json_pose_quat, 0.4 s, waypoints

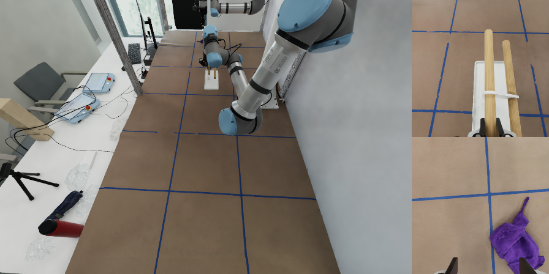R 485 -791 192, -2 8 -100, -7 -99 -7, 88. L 405 20 262, 0 -42 -91, -100 -1 0, 17. Camera 380 1056 917, 3 -57 -82, -100 -4 -1
{"right": {"position": [0.485, -0.791, 0.192], "rotation": [0.037, -0.999, 0.037, 0.010], "gripper": 0.088}, "left": {"position": [0.405, 0.020, 0.262], "rotation": [0.153, 0.695, -0.686, 0.152], "gripper": 0.017}}

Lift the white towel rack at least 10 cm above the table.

{"right": {"position": [0.504, -0.753, 0.198], "rotation": [0.035, -0.999, -0.014, 0.005]}, "left": {"position": [0.409, 0.021, 0.265], "rotation": [0.155, 0.686, -0.695, 0.150], "gripper": 0.001}}
